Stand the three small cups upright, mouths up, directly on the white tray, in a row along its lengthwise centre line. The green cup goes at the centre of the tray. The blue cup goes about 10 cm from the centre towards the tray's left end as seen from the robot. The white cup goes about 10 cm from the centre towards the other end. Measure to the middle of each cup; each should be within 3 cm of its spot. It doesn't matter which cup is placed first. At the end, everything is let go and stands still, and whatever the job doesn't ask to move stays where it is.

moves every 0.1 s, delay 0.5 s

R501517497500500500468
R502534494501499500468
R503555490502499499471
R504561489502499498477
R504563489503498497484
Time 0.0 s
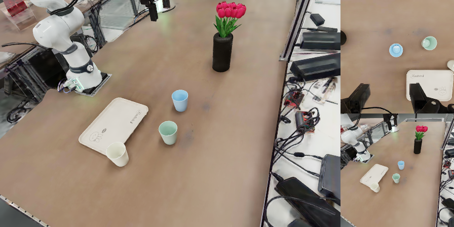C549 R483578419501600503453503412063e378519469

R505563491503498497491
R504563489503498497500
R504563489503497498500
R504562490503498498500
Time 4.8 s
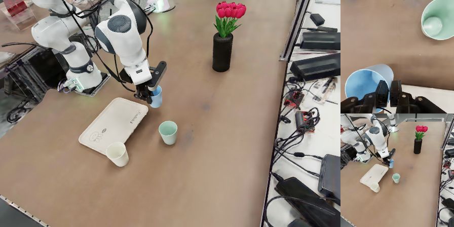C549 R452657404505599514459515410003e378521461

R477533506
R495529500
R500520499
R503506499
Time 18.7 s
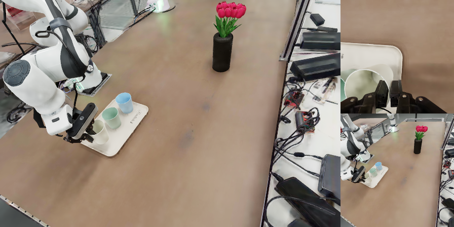C549 R399661365506599514459515410004e375524446

hold
hold
hold
hold
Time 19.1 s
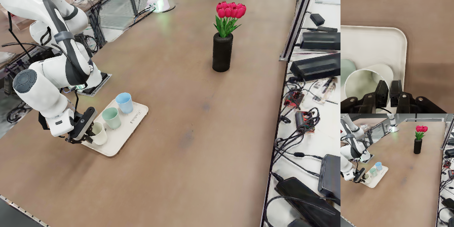C549 R396671367505599514459515410004e375525445

R500501499500500500528
R500500500500500500528
R499481497500500500526
R498462495500500500520
R497438498500500500540
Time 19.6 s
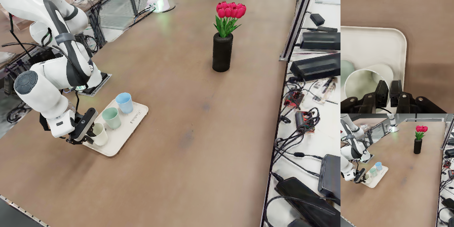C549 R396671367506599514459515410004e375525445

R497431502501500500539
R500442506501501501533
R501456506501501501527
R500483504500500501521
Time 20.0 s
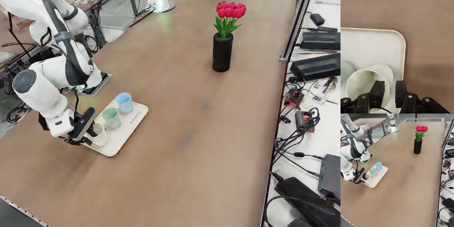C549 R397661365506599513460515410027e371522450

R499496502500500501514
R498503501500500501508
hold
hold
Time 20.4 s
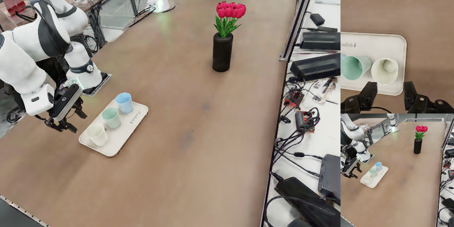C549 R397639366507599513459515410052e364519459

hold
hold
hold
hold
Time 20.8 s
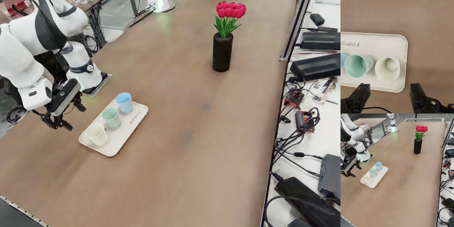C549 R397639366506599513459515410063e363518461

hold
hold
hold
hold
hold
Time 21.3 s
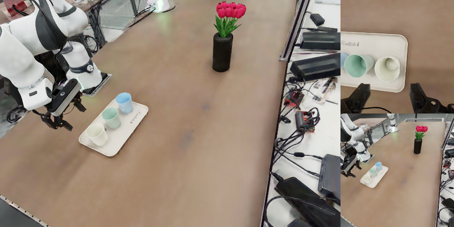C549 R397639366506599513459515410063e363518461

hold
hold
hold
hold
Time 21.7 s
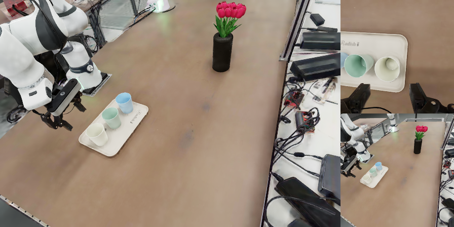C549 R397639366506599513459515410063e363518461

done
